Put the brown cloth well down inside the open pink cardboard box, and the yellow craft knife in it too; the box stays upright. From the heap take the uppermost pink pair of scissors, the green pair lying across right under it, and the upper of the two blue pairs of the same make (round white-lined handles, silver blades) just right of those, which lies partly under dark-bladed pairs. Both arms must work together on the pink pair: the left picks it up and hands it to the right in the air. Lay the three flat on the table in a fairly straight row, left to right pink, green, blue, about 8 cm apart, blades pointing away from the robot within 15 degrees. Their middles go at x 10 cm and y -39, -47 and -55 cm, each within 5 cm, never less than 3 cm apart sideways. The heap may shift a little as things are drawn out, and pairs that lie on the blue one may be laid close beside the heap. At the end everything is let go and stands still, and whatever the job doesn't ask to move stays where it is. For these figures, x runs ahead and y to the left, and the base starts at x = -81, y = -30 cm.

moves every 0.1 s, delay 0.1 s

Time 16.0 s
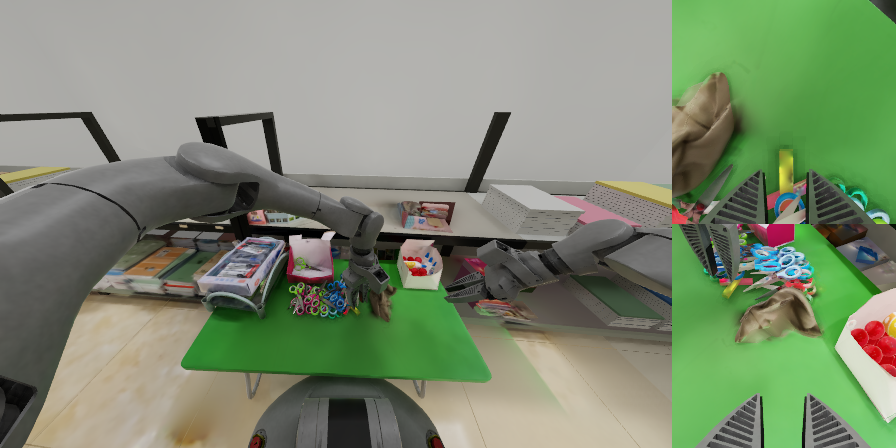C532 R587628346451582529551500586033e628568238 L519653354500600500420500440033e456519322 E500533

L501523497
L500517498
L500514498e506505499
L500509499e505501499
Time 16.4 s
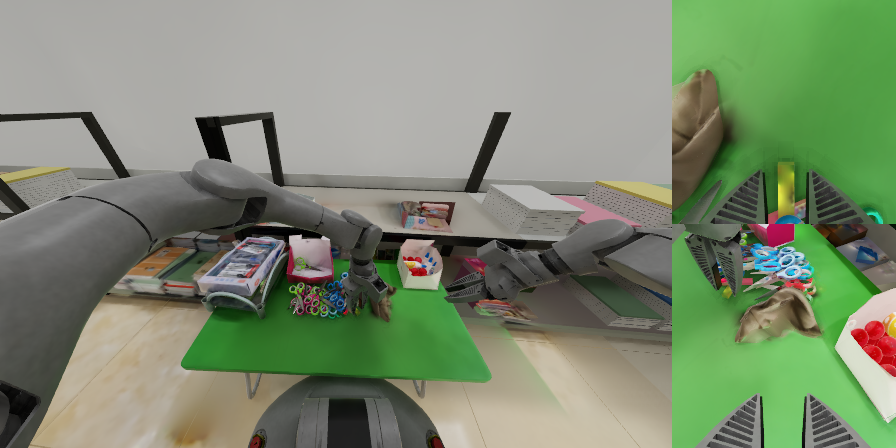C532 R587628346451582529551500586033e628568238 L519661354500600499420500440033e458524322 E500533

L501505499
hold
hold
hold
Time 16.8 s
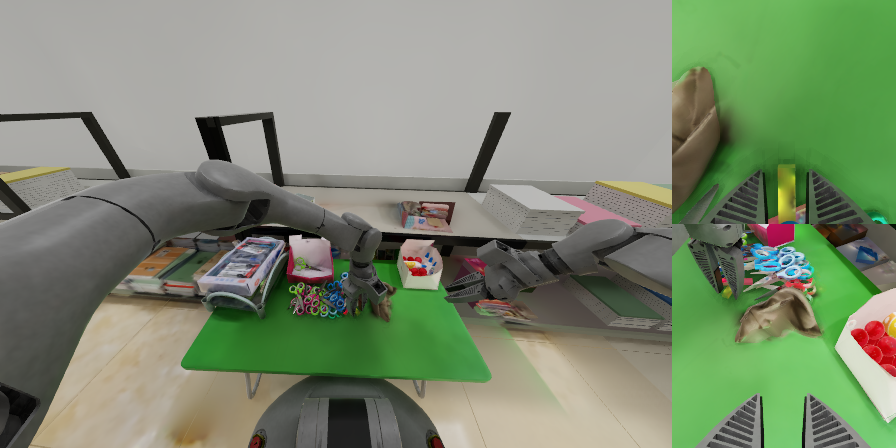C532 R587628346451582529551500586033e628568238 L519663354500600499420500440033e460525322 E500533

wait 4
L500500500501500500467
L500499500501500500467
L500499501500500500486
L500499502500500500489
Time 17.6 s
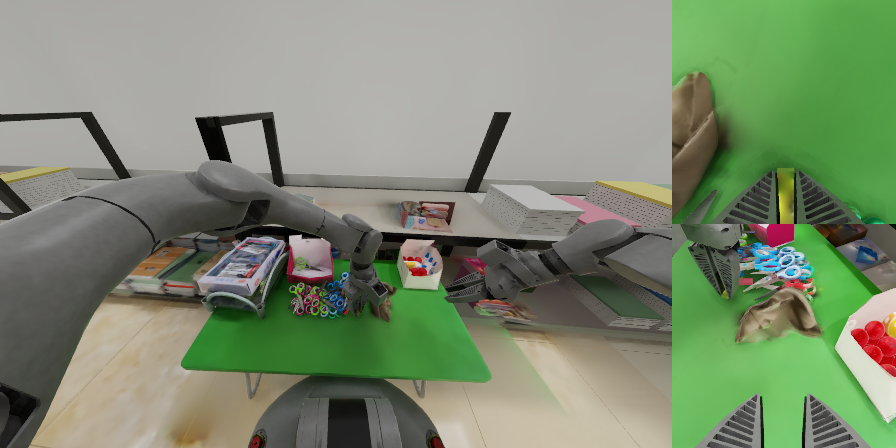C532 R587628346451582529551500586033e628568238 L519664353500600500420500440013e460525322 E500533

L500499500500500500489
L500499499500500500489
L502499497
L504499495
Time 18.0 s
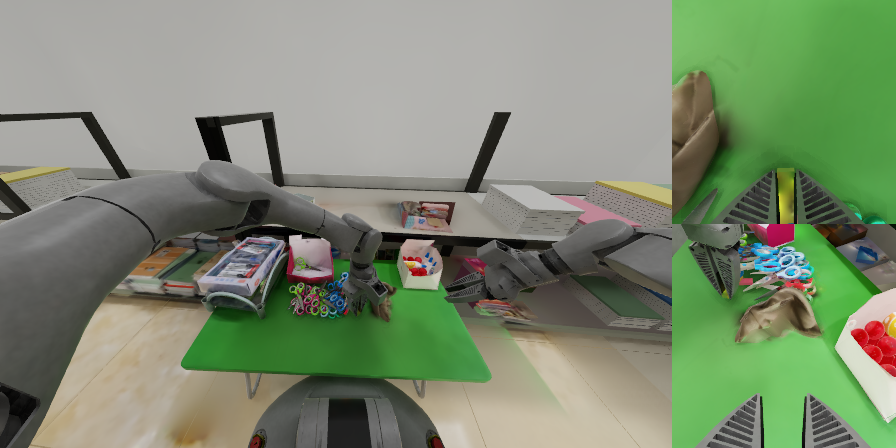C532 R587628346451582529551500586033e628568238 L519664353500600500420500440013e460525322 E500533

L510498488
L515498481
L513485485501496499490
L508472491502491499490
